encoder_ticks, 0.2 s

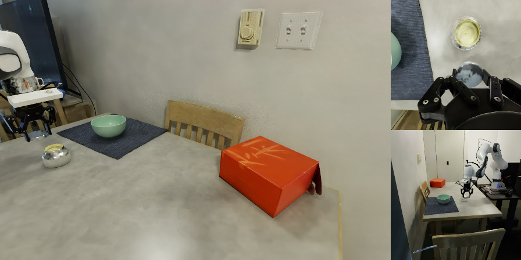R joints 32 35 4 -105 -3 143 -55, 531 378 84, 1 2 -100, -100 0 -1, 63. Camera 313 -445 414, 77 49 -41, 55 -83 3
2406,2448,2097,849,2017,3670,1420,63

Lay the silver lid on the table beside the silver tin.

2428,2533,2091,935,2010,3653,1443,24
